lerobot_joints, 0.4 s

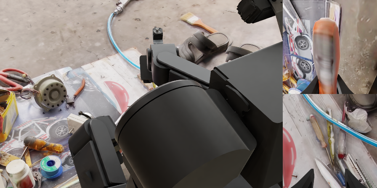R joints -34 -6 24 -57 -9 -49 58, 577 -120 90, 49 -22 -84, -43 -90 -1, 39. L joints 13 -5 -9 90 -30 -72 -56, 417 144 49, 39 0 -92, -91 -10 -39, 20. Camera -296 421 945, 65 -37 -67, -49 -87 0
{"right_j1.pos": -34.2, "right_j2.pos": -5.9, "right_j3.pos": 23.9, "right_j4.pos": -56.9, "right_j5.pos": -8.9, "right_j6.pos": -48.9, "right_j7.pos": 57.7, "right_grip.pos": 39, "left_j1.pos": 13.3, "left_j2.pos": -4.8, "left_j3.pos": -9.4, "left_j4.pos": 90.1, "left_j5.pos": -30.0, "left_j6.pos": -71.6, "left_j7.pos": -55.5, "left_grip.pos": 20}

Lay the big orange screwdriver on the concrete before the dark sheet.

{"right_j1.pos": -35.1, "right_j2.pos": -6.4, "right_j3.pos": 20.8, "right_j4.pos": -49.5, "right_j5.pos": -13.4, "right_j6.pos": -49.8, "right_j7.pos": 50.2, "right_grip.pos": 29, "left_j1.pos": 11.5, "left_j2.pos": -7.7, "left_j3.pos": -12.7, "left_j4.pos": 87.6, "left_j5.pos": -30.4, "left_j6.pos": -69.1, "left_j7.pos": -53.9, "left_grip.pos": 0}
